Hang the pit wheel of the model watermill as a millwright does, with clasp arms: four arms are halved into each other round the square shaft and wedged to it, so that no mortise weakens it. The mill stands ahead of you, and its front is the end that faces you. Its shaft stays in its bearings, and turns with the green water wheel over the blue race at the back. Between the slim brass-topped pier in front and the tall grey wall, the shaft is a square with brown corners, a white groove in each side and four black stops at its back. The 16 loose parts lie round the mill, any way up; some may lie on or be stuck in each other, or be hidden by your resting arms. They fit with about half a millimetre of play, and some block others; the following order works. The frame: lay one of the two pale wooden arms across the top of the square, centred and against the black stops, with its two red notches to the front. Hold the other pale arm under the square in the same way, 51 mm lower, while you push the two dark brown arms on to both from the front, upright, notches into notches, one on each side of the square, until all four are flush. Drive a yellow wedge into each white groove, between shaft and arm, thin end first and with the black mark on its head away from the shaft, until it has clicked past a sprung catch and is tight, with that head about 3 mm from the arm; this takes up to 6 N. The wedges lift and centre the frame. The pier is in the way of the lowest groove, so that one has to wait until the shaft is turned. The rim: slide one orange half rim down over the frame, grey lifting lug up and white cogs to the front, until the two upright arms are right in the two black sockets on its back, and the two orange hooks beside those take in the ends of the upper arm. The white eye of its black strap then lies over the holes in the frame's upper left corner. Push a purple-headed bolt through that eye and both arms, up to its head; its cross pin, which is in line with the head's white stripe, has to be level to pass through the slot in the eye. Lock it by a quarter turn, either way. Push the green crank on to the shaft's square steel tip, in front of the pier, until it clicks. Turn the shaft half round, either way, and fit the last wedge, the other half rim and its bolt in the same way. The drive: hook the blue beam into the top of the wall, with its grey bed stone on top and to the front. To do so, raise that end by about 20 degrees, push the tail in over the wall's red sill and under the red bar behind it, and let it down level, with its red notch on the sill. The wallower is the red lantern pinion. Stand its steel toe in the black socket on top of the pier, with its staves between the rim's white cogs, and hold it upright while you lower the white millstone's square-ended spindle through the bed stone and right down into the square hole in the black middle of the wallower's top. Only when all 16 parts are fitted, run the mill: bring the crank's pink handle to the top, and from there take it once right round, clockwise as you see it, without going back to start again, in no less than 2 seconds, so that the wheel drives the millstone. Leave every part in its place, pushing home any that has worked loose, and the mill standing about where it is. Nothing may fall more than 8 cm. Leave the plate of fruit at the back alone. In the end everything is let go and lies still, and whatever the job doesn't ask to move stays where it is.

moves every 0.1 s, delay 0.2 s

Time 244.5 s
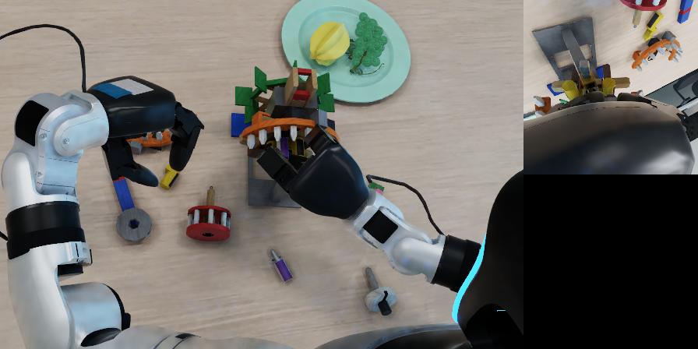C563 R538650325463571560410457496013e604630278 L499636311540578452577500564020e482619264

R502500503
R502500503
R502500503
R502500503
R502500503
R503500503
R503499503
R503499503
R503500503
R502500502
R502500502
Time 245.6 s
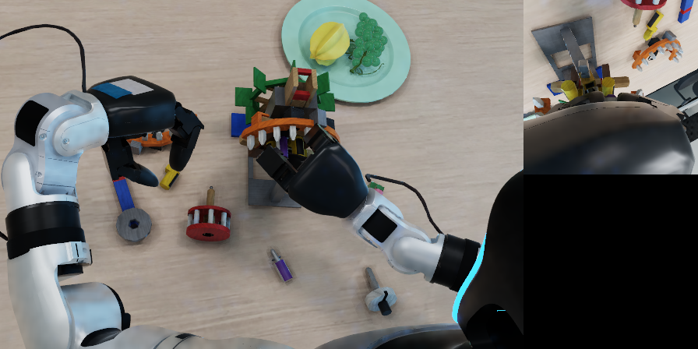C563 R537650326464571561410457497013e604630278 L499636311540578452577500564020e482619264

R502500501
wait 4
R500500500501501493490
R500500501501502485490
R500500501501501480490
R501500501501501479490
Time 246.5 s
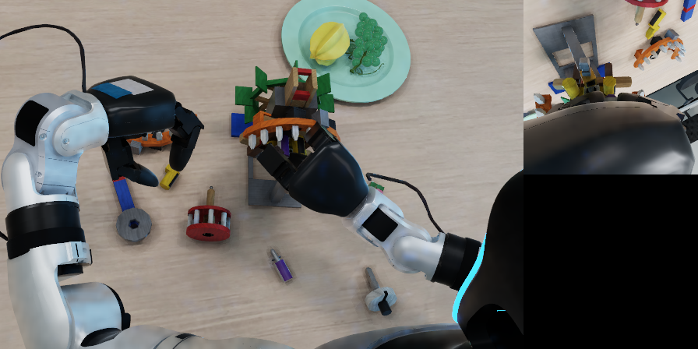C563 R538650326469573561407463498013e604629279 L499636311540578452577500564020e482619264

R502500501500501478490
R503500501500501478490
R503500501500501478490
R503500501501501478490
